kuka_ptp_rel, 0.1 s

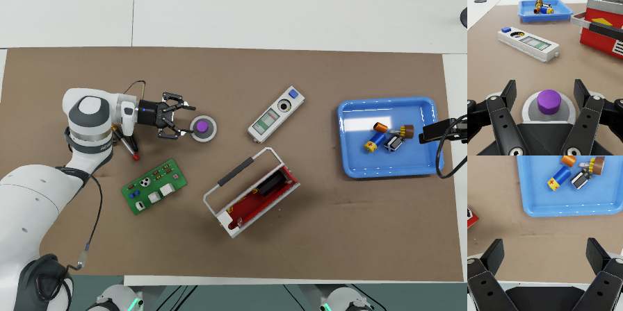R joints 2 -1 -7 -93 0 88 -5, 537 -446 336, -6 2 -100, 1 -100 -2, 87. L joints -15 35 5 -97 -79 101 131, 638 125 88, -7 -95 -32, -100 7 0, 72. Camera 440 -9 867, 11 1 -99, 1 -100 0

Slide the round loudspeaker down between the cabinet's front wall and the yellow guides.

; hold
